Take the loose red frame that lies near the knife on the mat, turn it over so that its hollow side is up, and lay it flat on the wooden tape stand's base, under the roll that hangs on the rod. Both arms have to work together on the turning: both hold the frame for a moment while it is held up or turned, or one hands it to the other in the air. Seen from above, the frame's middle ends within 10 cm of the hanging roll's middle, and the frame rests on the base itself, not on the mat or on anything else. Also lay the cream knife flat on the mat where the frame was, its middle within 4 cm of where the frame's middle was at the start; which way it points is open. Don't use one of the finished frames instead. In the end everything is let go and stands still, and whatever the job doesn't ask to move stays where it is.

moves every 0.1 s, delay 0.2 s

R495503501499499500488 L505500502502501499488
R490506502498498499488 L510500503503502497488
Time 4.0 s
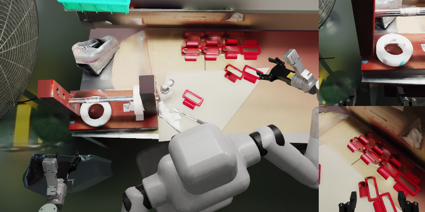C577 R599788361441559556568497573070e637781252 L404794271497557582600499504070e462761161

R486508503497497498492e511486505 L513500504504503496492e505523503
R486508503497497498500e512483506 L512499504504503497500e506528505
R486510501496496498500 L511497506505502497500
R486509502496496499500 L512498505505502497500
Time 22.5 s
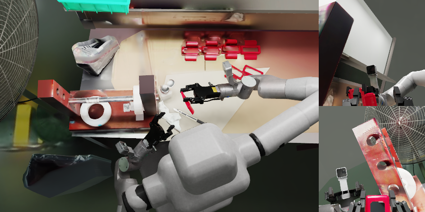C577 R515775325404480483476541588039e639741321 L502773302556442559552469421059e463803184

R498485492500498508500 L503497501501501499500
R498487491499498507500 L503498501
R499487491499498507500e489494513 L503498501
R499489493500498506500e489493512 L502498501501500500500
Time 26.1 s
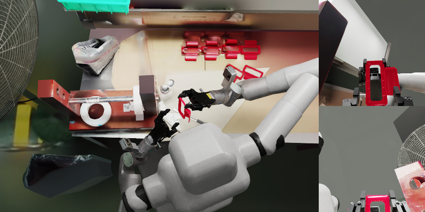C577 R513752314423441476452530582039e625742336 L506769304555437555548470418059e463807189

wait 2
L503501502
L506502503
L507503504501500500500
L507503504
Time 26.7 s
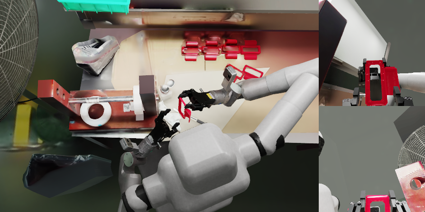C577 R513752314423441476452530582039e625742336 L507769304555437555548471417059e463807189

L506503503
L506503503
L505503503
L505502503
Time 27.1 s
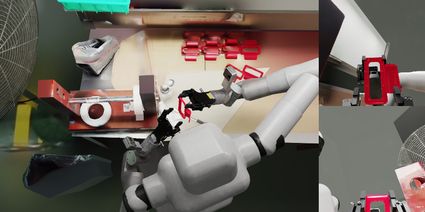C577 R513752314423441476452529583039e625742336 L510770305555436554548471417059e465808191

L503502502
L502502502
L503502502500499499500
L504502503
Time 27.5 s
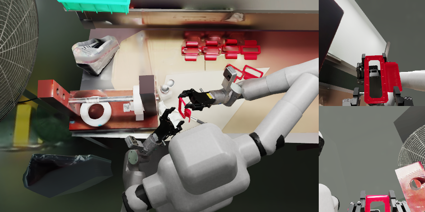C577 R513752314423441476452529583039e625742336 L511770306555436554548471417059e466809192

L504502503
L504502502
L503501502
L503501502
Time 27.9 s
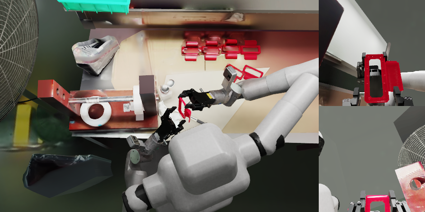C577 R513752314423441476452529583039e625742336 L513770307554436554548471417059e467810192

L503502502
L504502503
L504502503
L504501502
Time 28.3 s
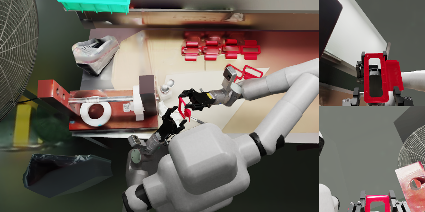C577 R513752314423441476452529583039e625742336 L514770307554436554548471417059e468810193

L502502502500500500495
L501501501500500500495
L500501501500500500490
L500501500500500500490
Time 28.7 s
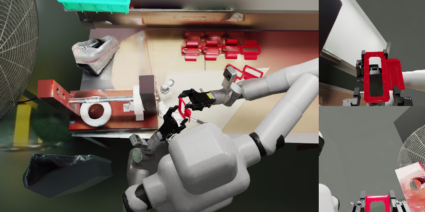C577 R513752314423441476452529583039e625742336 L514771308554436554548471417055e468811194

L500501500500500500490
L500501500500500500490
L501501500500500500490
L500501500500500500490
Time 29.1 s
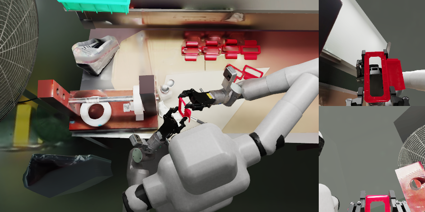C577 R513752314423441476452529583039e625742336 L514771308554436554548471417042e468811194

L500501501499500500490
L500501501499500500495
L500501501499500500495
L500501500500500500495
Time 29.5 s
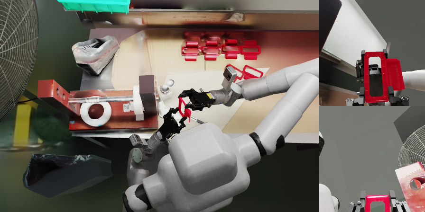C577 R513752314423441476452529583039e625742336 L515771308554436554548471417039e468811194

L500501500500500501505
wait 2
R500500500500500501517
R500500500500500501517
R499501500500500500512
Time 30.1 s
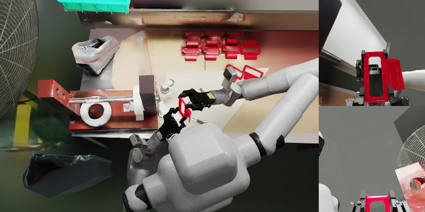C577 R514751314423440476452529583043e625742336 L515771308554436554548471417039e468811194

R498501499
R498501499
hold
hold
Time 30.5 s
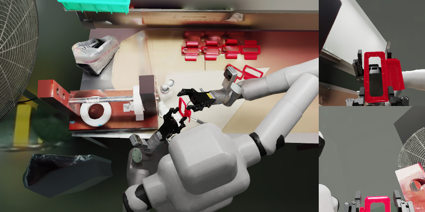C577 R513751314423440476452529583055e625742336 L514771308555436554548471417040e468811194

R505502502 L498500499
R510503505 L496499498
R513503510 L494499497
R514503510 L494499496
R509502508 L496499498
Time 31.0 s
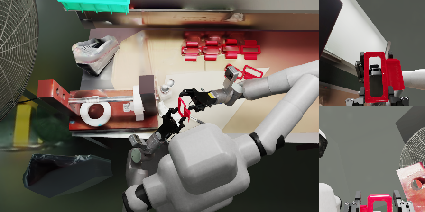C577 R516752315424440475451529582055e627742334 L513771307555436554548472417040e467810193

R505503506500502497500 L498504497499500500500
R504504504500501494500 L497510496498500502500
R504503505500501494500 L496514495497501503500
R504502506500501494500e511492487 L496515495497501503500
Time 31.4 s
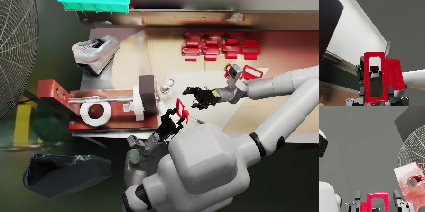C577 R519754317421445475452531582055e632741330 L512773306556438555549471418040e466809191

R504503505500501494500e511492486 L497515495497500503500
R504502504501501494500 L496515495497500503500
R504501504501501496500 L498511496498500502500
R504501505501501497500 L497511497498500502500
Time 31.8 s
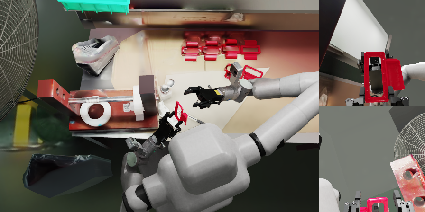C577 R520756317416452475455535582055e637740324 L511778304559443557550471418040e463807189

R503504505500500495500 L496513496498501503500
R503505506500501494500 L495515495497501504500
R503504506501501494500 L495515495497500504500
R503504506500501494500 L496514495497500504500
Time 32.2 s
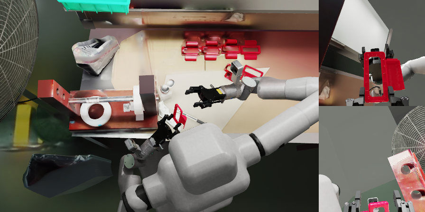C577 R521757318413458474457538582055e641741318 L509783303562447557550471419040e461805187

R503503506500501495500 L496515495497501504500
R503501505500502497500 L497510496498501502500
R503502504501501497500 L496511496498500502500
R502505504500501495500 L495512495497500503500
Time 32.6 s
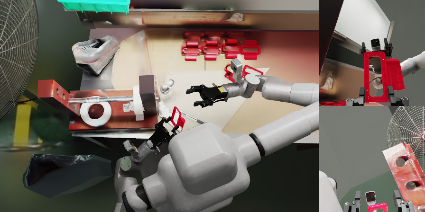C577 R521760319410466473460541582055e645745311 L508788301565452559551471419040e458802185

R502506506500501494500 L494514495497501504500
R503505506500501494500 L495514495497501504500
R503505505501500494500 L494514495497500504500
R502506506501501495500 L494515494496500504500
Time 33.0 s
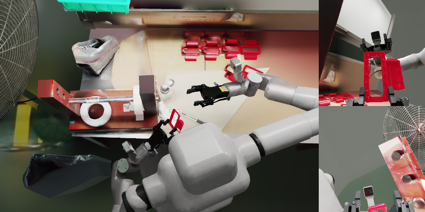C577 R522762320407474473463544582055e647748305 L506792300568457560552471420040e456800184

R502503505500501497500 L496510496498500503500
R502505504500501496500 L496509496498501503500
R502508504500500494500 L495511495497501504500
R501509505500500493500 L493514495496501504500
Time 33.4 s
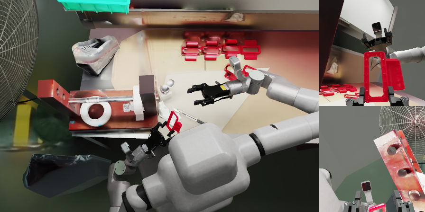C577 R522765321406481472466546582055e648750302 L504796298570462561553471421040e454798182

R501509506500501493500 L493514495496500504500
R502509506501501493500 L493514495497500505500
R502507505500501495500 L494511495497500504500
R502508505500501495495 L493511496497501504500e488491498
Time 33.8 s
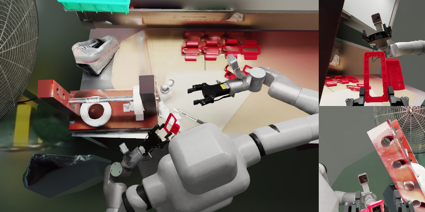C577 R523769322405491471471549582055e649750300 L501802296573470562555471422040e451795181

R501510504500500493495 L492512495497501504500e487490498
R501511505500500492490 L490512495496500505500
R501511505500500492490 L491512495496500505500
R501512505501500492490 L492511495496501505500
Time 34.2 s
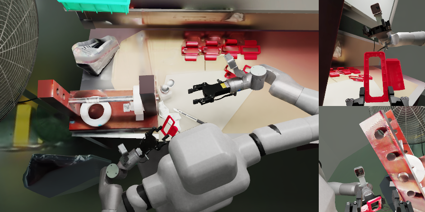C577 R523773324404501471476552582046e649751300 L498807294575479563556471423040e447791180

R501507503501500495490 L495507497498500503500
R500508503500500495490 L494508497498500503500
R500512503500500493491 L491510496497500504500
R500514503501500491495 L489512495496500506500
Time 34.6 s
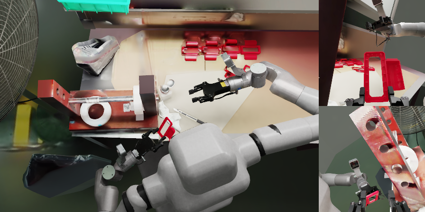C577 R523776325405508471480553582034e649750300 L496809293576484563557471423040e444788179

R500513503501499491500 L490511495496501506500
R500511502500499493500 L491509495496501505500
R500513503500500493500 L491508496496500505500
R500515503501500491500 L490508496496500505500
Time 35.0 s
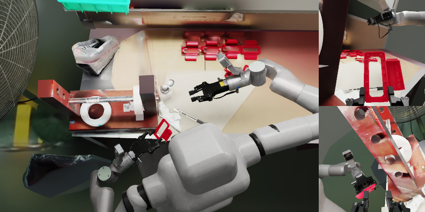C577 R523782326406519471485555582029e648749302 L491814292578493563559472424040e442785179

R500515503501499490500 L489508496497500506500
R500514502501499491500 L488508496496500506500
R500511502500500493500 L491507497497500504500
R500511502500500493500 L492505497497501504500
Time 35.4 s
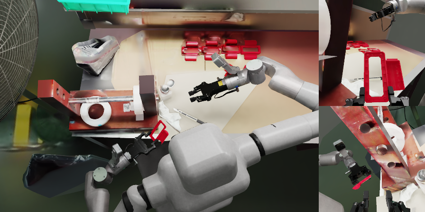C577 R523788327410532471492555583029e648748305 L487817290578503563561473426040e439781178

R500513502501500492500 L490506497496500505500
R500515501501499491500 L488506497496500506500
R499515501500499491500 L488506497497500506500
R499512501500500493500 L490505498497500505500
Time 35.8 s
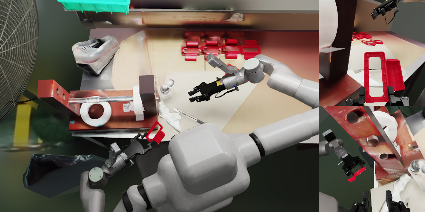C577 R524794328414543471499555583029e646746308 L482820290577512562563474427040e437777178

R500512501501500493500 L491504499497500505500
R500513500501500492500 L490503499497500505500
R500514499501499491500 L488503499497500506500
R500515499500499491500 L488504499496500506500
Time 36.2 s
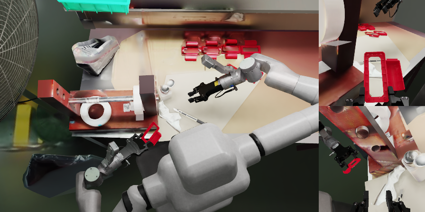C577 R524799329419551472505554584029e645743312 L478821289576520562565476428040e435774177

R500512499500499493500 L490503499497500505500
R501513499501500492500 L490502500497499505500
R501515499501500491500 L489502500497499505500
R501515497501500491500 L488501501497499506500
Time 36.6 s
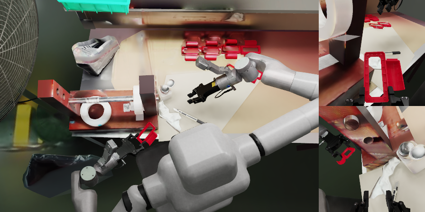C577 R524805329426562473512552585029e642740317 L473823289573529561568478430040e434771177

R501516497501500491500 L488501501496499506500
R501512496500499493500 L491500501497499504500
R501513496500499492500 L491500502498499505500
R502515497501500491500 L489500503497499506500
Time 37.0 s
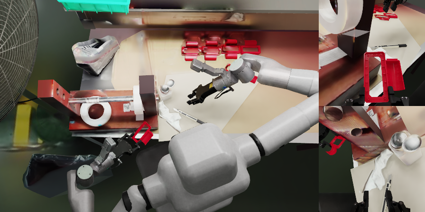C577 R524810329433570474518549585029e638737321 L468823290570538561570480432040e433770177

R502516496501500491500 L488499505497499506500
R502515494501500491500 L488499505497499506500
R502512495500500493500 L492499503498499504500
R502512494500500492500 L492498505499498504500
